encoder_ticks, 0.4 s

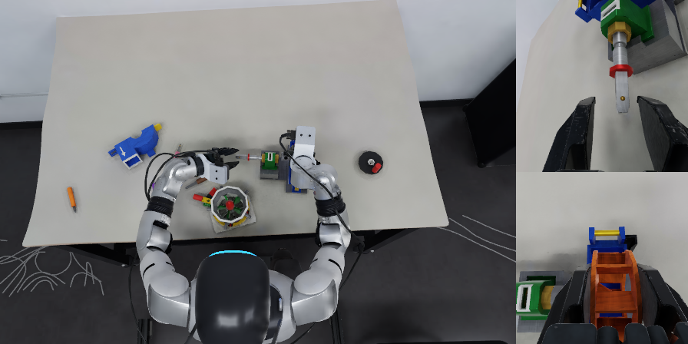R joints -45 -26 4 3 93 72 -73, 388 -151 121, 69 -6 -72, -9 -100 -1, 30. L joints -45 31 -29 37 10 -30 -47, 381 26 85, 39 -81 -44, -71 4 -70, 31. Camera -10 -36 1051, 34 0 -94, -1 -100 -1
1532,1749,2093,2076,3104,2867,1220,30,1540,2399,1723,2474,2160,1709,1508,31

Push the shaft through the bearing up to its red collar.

1531,1757,2100,2074,3096,2863,1223,18,1527,2379,1715,2511,2168,1693,1518,32
